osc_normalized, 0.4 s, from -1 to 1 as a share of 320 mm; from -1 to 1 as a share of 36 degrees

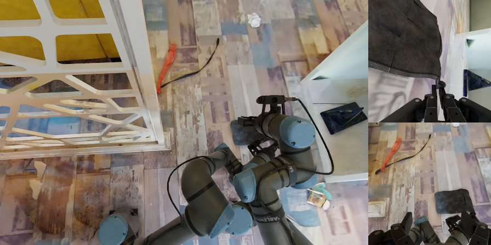R 370 -318 350, 46 -2 -89, -3 -100 1, 88. L 344 -563 -11, 54 -71 -46, 22 -41 88, 9. Camera 103 -1 1144, 32 -6 -95, -7 -100 4

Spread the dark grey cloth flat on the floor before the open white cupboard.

[0.000, 0.000, 0.000, 0.000, 0.000, 0.000, -1.00, -0.002, -0.012, -0.003, -0.042, 0.054, 0.024, 1.00]
